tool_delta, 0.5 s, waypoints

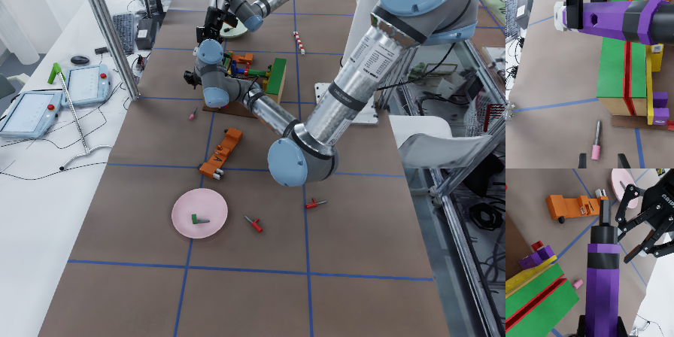R -202 782 1138, -31 72 -62, -60 -66 -45, 31. L -214 830 987, -28 84 46, 94 34 -6, 35. Camera 1026, 0 82 58, 100 0 0

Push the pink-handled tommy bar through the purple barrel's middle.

R500500500500500500469 L436476622458480500501
